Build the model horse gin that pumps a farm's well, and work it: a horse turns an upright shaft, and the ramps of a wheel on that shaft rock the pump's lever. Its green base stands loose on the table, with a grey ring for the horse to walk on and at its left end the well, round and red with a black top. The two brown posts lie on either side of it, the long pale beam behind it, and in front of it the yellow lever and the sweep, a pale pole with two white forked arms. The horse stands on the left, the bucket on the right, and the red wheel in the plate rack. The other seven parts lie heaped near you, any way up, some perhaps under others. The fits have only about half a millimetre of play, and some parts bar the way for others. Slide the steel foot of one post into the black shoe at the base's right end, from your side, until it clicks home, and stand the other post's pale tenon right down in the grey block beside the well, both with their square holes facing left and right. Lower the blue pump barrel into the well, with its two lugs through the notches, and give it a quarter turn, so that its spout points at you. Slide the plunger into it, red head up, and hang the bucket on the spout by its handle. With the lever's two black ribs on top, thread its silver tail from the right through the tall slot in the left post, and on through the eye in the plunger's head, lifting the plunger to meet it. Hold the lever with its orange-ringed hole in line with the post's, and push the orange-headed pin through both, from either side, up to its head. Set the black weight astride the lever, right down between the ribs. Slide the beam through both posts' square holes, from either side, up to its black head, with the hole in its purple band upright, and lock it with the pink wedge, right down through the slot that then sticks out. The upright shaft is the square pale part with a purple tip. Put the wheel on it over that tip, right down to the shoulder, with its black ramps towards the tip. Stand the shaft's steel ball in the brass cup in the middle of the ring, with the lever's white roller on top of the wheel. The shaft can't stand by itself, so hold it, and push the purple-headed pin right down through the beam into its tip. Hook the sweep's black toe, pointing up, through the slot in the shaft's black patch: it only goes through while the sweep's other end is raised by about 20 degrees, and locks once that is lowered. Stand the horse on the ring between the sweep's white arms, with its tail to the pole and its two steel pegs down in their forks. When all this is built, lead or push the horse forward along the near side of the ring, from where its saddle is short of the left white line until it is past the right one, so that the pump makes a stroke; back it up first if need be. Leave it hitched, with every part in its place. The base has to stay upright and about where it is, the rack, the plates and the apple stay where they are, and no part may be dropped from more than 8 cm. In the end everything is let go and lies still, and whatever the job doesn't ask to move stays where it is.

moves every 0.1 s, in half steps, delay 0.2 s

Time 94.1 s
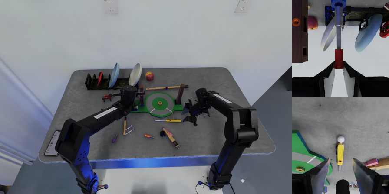C551 R558696369451587503498503400042 L477661401494535593400501493014

L504496501
L502496501
hold
hold
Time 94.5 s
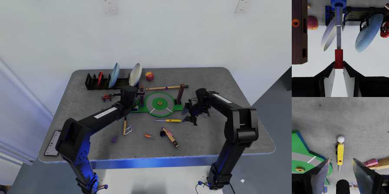C551 R558696369451587503498503400042 L477661402494534594400501493014

hold
L499502502
L499504502
L499504502
L500504500
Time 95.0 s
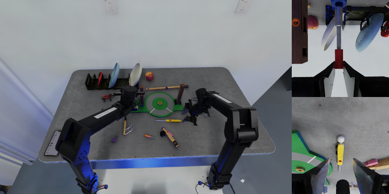C551 R558696369451587503498503400042 L477661402494534594400501494014

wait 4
L500506500
L500510500
L500510500
L500508500
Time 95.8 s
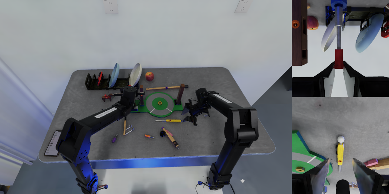C551 R558696369451587503498503400042 L477662402494534594400500494014

L500506500
L500508500
L500504500
hold
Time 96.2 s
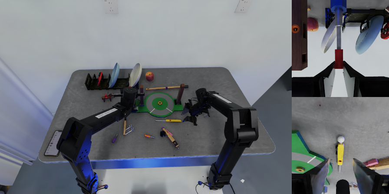C551 R558696369451587503498503400042 L477663402494534594400500494014

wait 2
L500514500
L500528500
L500522500
L502516501
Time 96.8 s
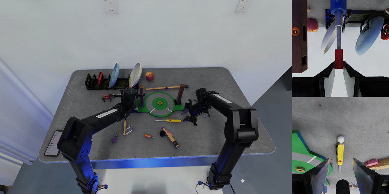C551 R558696369451587503498503400042 L477666402494534594400500494014

L502518501
L500524500
L500512500
L500508500
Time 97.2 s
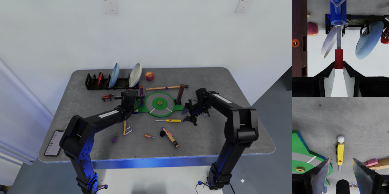C551 R558696369451587503498503400042 L477670402494534594400500494014

L500512500
L500516500
L500516500501500503490
L500512500
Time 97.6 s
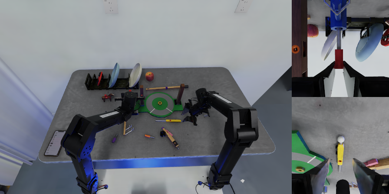C551 R558696369451587503498503400042 L477672402494534594400500494014

L500508500
L499500502
hold
hold
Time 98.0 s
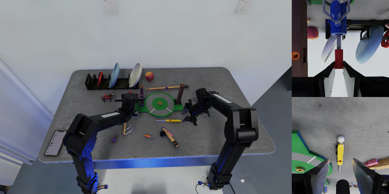C551 R558696369451587503498503400042 L477674402494534594400500494014

R491516501498500499488
R482530502498500499488
R482530502498500499493
R486526503
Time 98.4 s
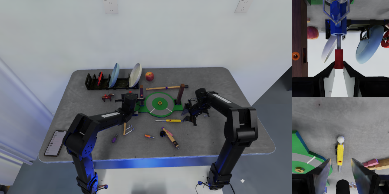C551 R557699369451587502499502400031 L477674402494534594400500494014

R490524505
R489524502
R491518501
R493512502
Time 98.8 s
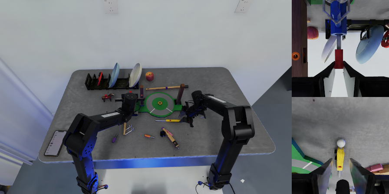C551 R554703369451587502499502400030 L477674402494534594400500494014

R495512502
R494516500
R494518500
R494514500
